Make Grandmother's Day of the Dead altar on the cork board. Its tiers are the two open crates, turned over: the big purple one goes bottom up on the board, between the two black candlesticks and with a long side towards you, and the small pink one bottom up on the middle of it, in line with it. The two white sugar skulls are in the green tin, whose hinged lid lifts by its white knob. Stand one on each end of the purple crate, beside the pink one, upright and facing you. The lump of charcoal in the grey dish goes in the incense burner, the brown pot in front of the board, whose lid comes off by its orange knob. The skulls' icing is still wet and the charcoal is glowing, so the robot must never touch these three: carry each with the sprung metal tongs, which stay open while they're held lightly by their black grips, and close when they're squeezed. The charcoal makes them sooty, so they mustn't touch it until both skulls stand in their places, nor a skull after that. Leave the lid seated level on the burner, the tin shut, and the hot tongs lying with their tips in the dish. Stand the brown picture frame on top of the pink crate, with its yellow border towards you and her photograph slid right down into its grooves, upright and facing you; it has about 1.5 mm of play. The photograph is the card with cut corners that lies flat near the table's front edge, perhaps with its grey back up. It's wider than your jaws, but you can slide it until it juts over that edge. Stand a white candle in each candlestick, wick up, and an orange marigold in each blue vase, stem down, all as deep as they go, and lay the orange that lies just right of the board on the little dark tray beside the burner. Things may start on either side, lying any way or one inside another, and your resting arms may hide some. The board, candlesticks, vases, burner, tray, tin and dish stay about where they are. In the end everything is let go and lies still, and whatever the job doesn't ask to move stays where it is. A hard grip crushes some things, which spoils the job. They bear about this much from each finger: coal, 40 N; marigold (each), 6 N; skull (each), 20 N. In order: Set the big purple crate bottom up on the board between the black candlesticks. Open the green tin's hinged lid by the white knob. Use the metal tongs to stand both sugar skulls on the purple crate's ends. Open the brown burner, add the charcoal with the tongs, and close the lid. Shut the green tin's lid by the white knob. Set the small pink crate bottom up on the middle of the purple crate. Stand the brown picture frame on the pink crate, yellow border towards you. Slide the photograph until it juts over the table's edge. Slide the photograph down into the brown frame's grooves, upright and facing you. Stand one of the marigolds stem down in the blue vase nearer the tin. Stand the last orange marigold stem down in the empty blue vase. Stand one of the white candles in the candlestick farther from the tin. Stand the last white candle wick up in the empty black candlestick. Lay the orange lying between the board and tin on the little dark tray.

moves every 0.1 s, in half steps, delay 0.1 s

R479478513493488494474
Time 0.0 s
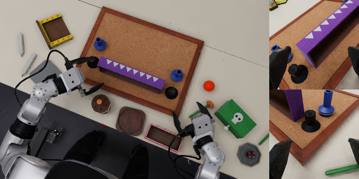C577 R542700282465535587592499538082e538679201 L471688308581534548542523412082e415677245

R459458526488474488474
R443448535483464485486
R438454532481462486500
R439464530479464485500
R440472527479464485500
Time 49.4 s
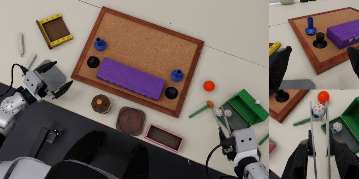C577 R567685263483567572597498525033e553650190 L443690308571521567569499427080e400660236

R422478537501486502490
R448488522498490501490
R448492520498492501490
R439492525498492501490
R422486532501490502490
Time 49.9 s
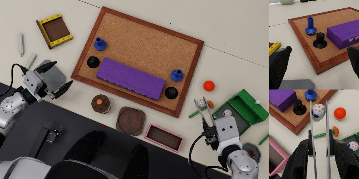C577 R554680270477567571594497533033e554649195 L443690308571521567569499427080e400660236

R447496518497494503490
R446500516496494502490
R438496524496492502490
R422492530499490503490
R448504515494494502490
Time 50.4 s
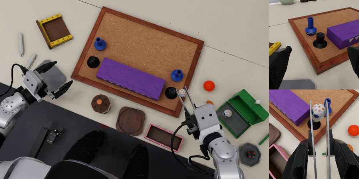C577 R538676278472566570592497540033e555652204 L443690308571521567569499427080e400660236

R448506515494494500490
R441500525497492499490
R422496530498490501490
R452504516496494500490
R450504516496494500490
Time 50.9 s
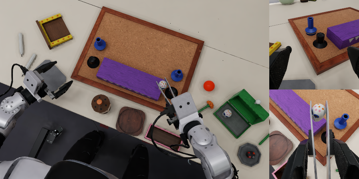C577 R526676282468566568590498544033e554655216 L443690308571521567569499427080e400660236

R445500525497494499490
R422496532501490502490e483492563
R452502520498494501490e494482533
R448504522498494501490
R436502529499492503490
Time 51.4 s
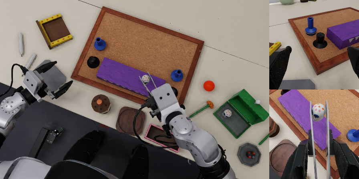C577 R515676287466567566588497548033e551656227 L443690308571521567569499427080e400660236

R420500536501490502490
R452502524
R452506524500496500490
R441506531500494500490
R428502536503490501490
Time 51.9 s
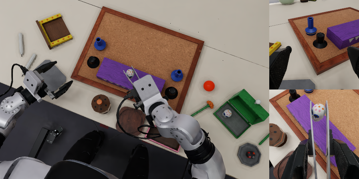C577 R502678293461568563585499553033e545657236 L443690308571521567569499427080e400660236

R457502531
R465506525504496498490
R464506524
R464504522504494498490
R469502519504496498490
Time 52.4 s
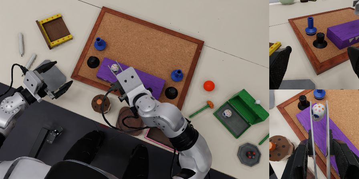C577 R492681298459568561583500556033e538658243 L443690308571521567569499427080e400660236

R475498517
R476496514504496500490
R478496514504494500490
R477496512504494500490
R477494512504496500490
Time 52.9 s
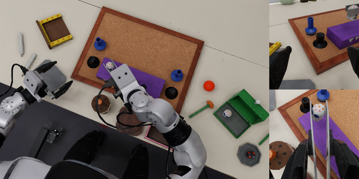C577 R488683300458568560582500558033e535658245 L443690308571521567569499427080e400660236

R477494512504496500490
R482490510
R488490507
R489488505
R489488505
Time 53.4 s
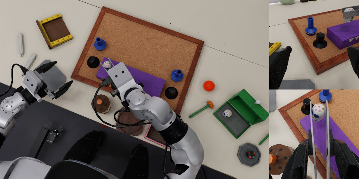C577 R487684301458568559581500558033e534658246 L443690308571521567569499427080e400660236

R489488505
R489488505
R493490503
R496494502
R498496501
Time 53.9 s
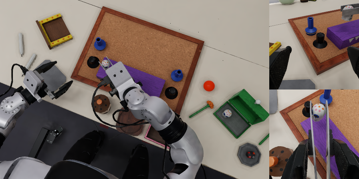C577 R485682302457567560581499559033e533657246 L443690308571521567569499427080e400660236

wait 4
R500514500
R500526500501500497490
R502526499
R502524499
R501522497
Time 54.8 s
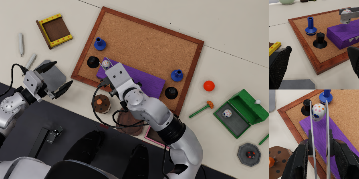C577 R485685302458567561581497559033e533658246 L443690308571521567569499427080e400660236

R502524499
R504518498
R504518498
R504520498
R504522498
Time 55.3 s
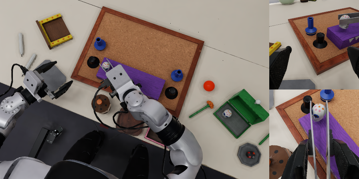C577 R485689302457567561580497559033e534660245 L443690308571521567569499427080e400660236

R504516500
R504510500
R504506500
R504506498
R504506498
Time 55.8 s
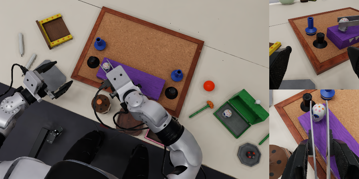C577 R485690302457567561580497559033e534661245 L443690308571521567569499427080e400660236

R504506498
R502504499
R502504499
hold
hold
hold
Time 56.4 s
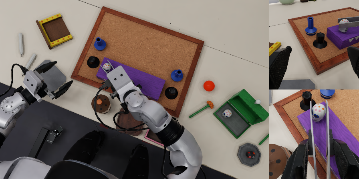C577 R486691302458567561581498559033e534661244 L443690308571521567569499427080e400660236

R500500500500498500514
R500500500500498500507
hold
hold
hold
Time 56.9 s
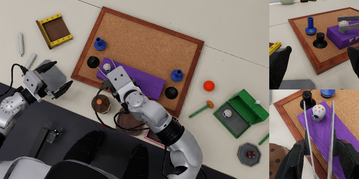C577 R486691302457567560580498560043e534661244 L443690308571521567569499427080e400660236

hold
hold
R500498500502500499507
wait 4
R500476500
R502452499
R517448489
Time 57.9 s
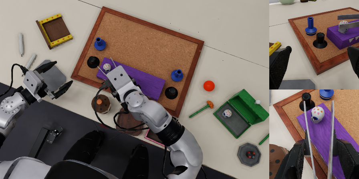C577 R486689303458567561580496559042e535660244 L443690308571521567569499427080e400660236

R535460481
R556476472
R562484466499500503500
R544494471
R542498472
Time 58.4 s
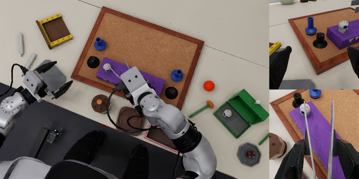C577 R498682298460567563582495558042e543656239 L443690308571521567569499427080e400660236

R553504471500500504500
R572506470
R566504470502502504500
R566504472503504503500
R569504473503504503500
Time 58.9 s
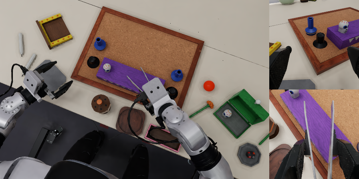C577 R511684291460567562582497557042e551655228 L443690308571521567569499427080e400660236

R545500483
R546498485505502502500
R554502480504504505500
R577508472503508503500
R548500484503506503500
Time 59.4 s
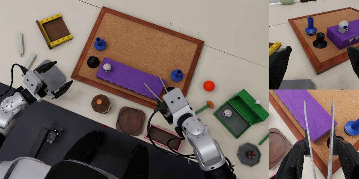C577 R525686286461566564584498554042e555652215 L443690308571521567569499427080e400660236

R553498487505506502500
R561502481505508502500
R582508474505512502500
R555500486505508502500
R557498487505508502500
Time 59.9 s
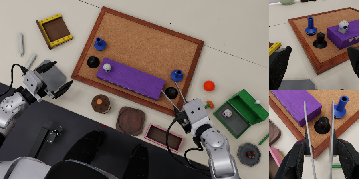C577 R537688280463564567587498549042e556649205 L443690308571521567569499427080e400660236

R568502480505510502500
R585508471504514500500
R560500484504510500500
R560498484506510500500e497504482
R571502477504514500500e496506480
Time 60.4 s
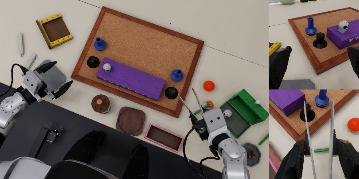C577 R549689276466562571590498544042e556647200 L443690308571521567569499427080e400660236

R587506470504518500500
R563496485504512500500
R563500480504512500500
R571506473504514500500
R582508468504518500500
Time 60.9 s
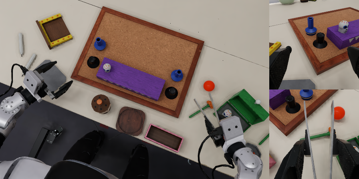C577 R564691271472559576593498536042e555648197 L443690308571521567569499427080e400660236

R564504476503514501500
R555504477503512501500
R550504479503512501500
R548504480503512501500
R542502482500510500500
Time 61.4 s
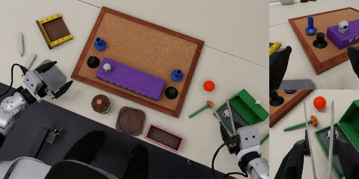C577 R573692267477557579596498529042e554651197 L443690308571521567569499427080e400660236

R537502485500508500500
R531502485500508500500
R526506485498508501500
R524504484498506501500
R524504486498506501500
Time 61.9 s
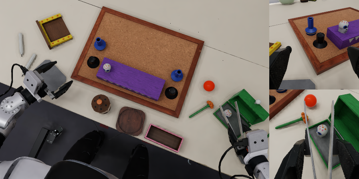C577 R579692266480555581597498525042e554652198 L443690308571521567569499427080e400660236

R524506484500506500500
R518504486
R512504488
R509502490
R510502492
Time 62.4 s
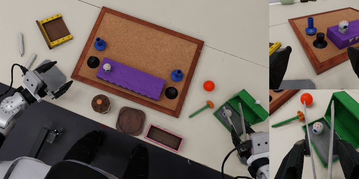C577 R581692265481555582597498524042e554653199 L443690308571521567569499427080e400660236

R508502492
R508502492
R506502493
R506500493
R505500496
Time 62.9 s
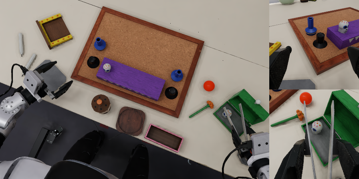C577 R582693264482555581597498523042e554653199 L443690308571521567569499427080e400660236

hold
hold
hold
hold
R497516499499500498490
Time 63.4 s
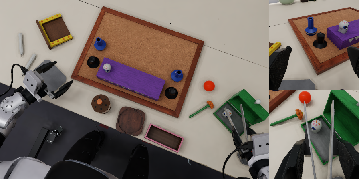C577 R582693264482555581597498523042e554653199 L443690308571521567569499427080e400660236

R498530494498500496490
R498528496498498496495
R498530496
R498528496497498497500
R497528497
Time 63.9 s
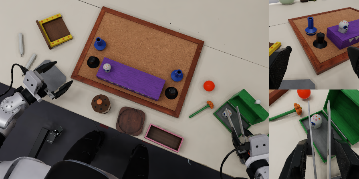C577 R582698263483556581597497522036e554656199 L443690308571521567569499427080e400660236

R497518499
R498516501
R496518502
R496520502
R496520502
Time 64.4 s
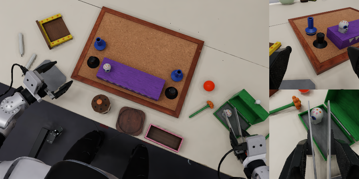C577 R582701263483557581597497522036e553658201 L443690308571521567569499427080e400660236

R498516501
R496512502
R496506502
R494504502
R496504502
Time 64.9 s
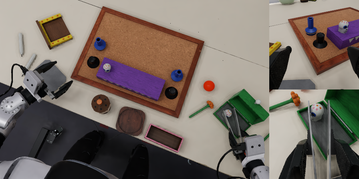C577 R583703263483557581597497522036e553659202 L443690308571521567569499427080e400660236

R496504502
R496502502
R496502502
R496502502
hold
R499502498500500500482
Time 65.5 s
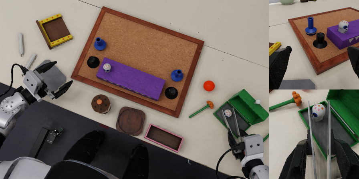C577 R582703263482557580597497524036e553659202 L443690308571521567569499427080e400660236

R499500498500500500482
R500500500500500500486
R500500500500500500486
R502500499500502500486
hold
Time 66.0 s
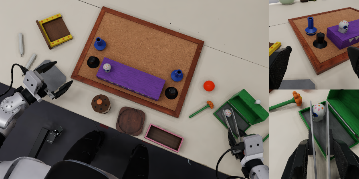C577 R582703263482557580597496524033e553659202 L443690308571521567569499427080e400660236

hold
hold
hold
R499474498
R498448501
R472438516503492501490
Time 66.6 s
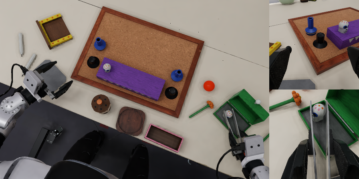C577 R582702262484558580597497523033e553658200 L443690308571521567569499427080e400660236

R450440532505488502490
R431454537505484502490
R426462540505482502490
R437470535505484502490
R438476532503484501490
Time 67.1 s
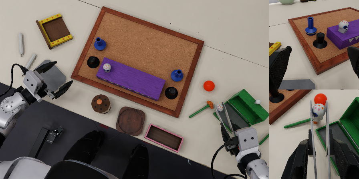C577 R570692268474558578594497533033e554650196 L443690308571521567569499427080e400660236

R432478535503484501490
R423478539504482500490
R447486524503488501490
R448486526503488501490
R440484532504486500490
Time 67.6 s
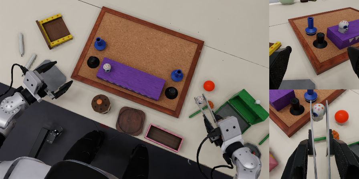C577 R558690273467557575591498542033e555649197 L443690308571521567569499427080e400660236

R423482539504480500490
R445490523502486499490
R446490522502486499490
R438490528502486499490
R428484536504482498490
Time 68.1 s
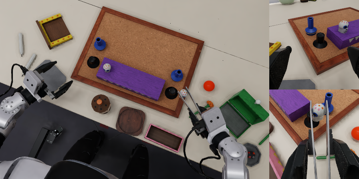C577 R543687280457556571585499552033e555651202 L443690308571521567569499427080e400660236

R447490524502486499490
R458492518502488499490
R462492518502490499490
R461488521504490498490
R468490518504492498490
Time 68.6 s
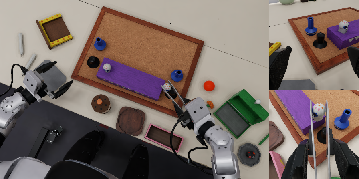C577 R534686283451556567581499559033e555653207 L443690308571521567569499427080e400660236

R473492513504492498490
R476490514504494498490
R479490513504494498490
R479488513504494498490
R479488513504494500490
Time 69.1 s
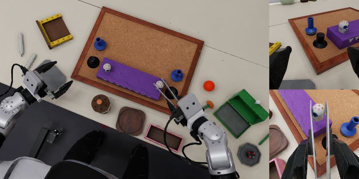C577 R529685285449556565579500562033e555654210 L443690308571521567569499427080e400660236

R479488513504494500490
R485490511504496500490
R491490510506498498490
R495490509506498498490
R494488507506496498490
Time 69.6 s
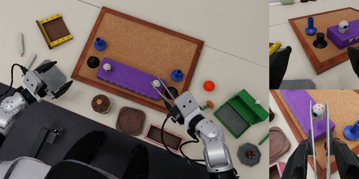C577 R527685286448557564578500563033e555655212 L443690308571521567569499427080e400660236

R494488507506496500490
R495488509506498500490
R496490506
R498492505
R497494503
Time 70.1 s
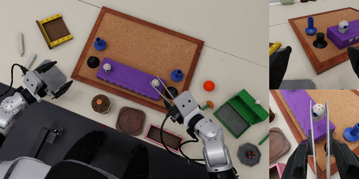C577 R526685287448556564577499564033e555655212 L443690308571521567569499427080e400660236

R499496503
hold
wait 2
R500514500501500497490
R502526499
R502530499
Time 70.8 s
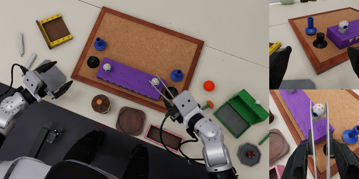C577 R526684287448555565577497564033e555655212 L443690308571521567569499427080e400660236

R505532496
R503530497497500497490
R503528497
R502524495
R502522495
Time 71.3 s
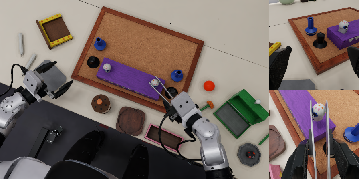C577 R526689288448555566577495564033e554657212 L443690308571521567569499427080e400660236

R502524495
R502526495
R502522495
R500516496
R500512496
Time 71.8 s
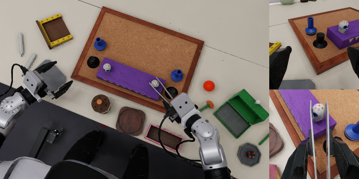C577 R526692288449555566577495564033e553659212 L443690308571521567569499427080e400660236

R500510494
R500510494
R500508494
R500506496
R501504497
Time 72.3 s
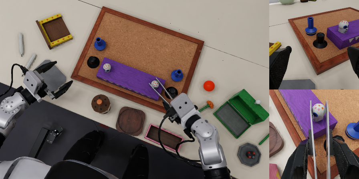C577 R526693287449556565577496564033e553659212 L443690308571521567569499427080e400660236

R501504497
hold
hold
R500500500502500499514
R500500500502500499507
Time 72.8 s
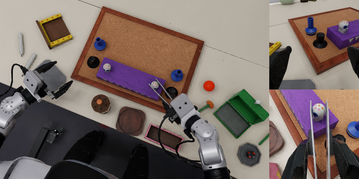C577 R526693287449556565577496564035e553659212 L443690308571521567569499427080e400660236

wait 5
R500498500500500500507
hold
hold
hold
R500474500 L515498479497514508464
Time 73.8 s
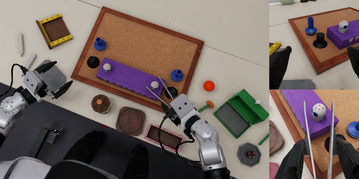C577 R526693287449556565577496564042e554658211 L443690308571521567569499427080e400660236

R502450499 L532494458492528516464
R515440489499508503500 L544490445490538522478
R528444480499516503500 L548488443490538522495
R545454468499526503500 L548488443490538522500
R554462462498530505500 L548488443489538520500
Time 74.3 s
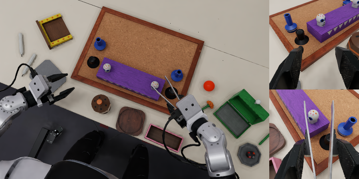C577 R532684283456558569582495557042e555652207 L451688297581538546548503412045e397650238

R536472476500522504500 L530490464492524512500
R536476478504524505500 L527492467494520511500
R549480471503530503500 L528492464493524514500
R550484470502528504500 L529494466493524514500
R549474477508530503500 L530494462491524515500
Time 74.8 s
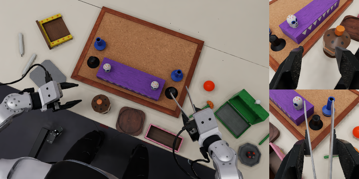C577 R542682275469560574592498540042e555644197 L458687289583549528530503405045e397643241

R556478472507536501500 L533494454490528517500
R544478482506528500500e489488468 L526494463493522514500
R546466490511530500500e488514466 L513496484496510506500
R558474478506536500500 L504498498
R570496454498546501500
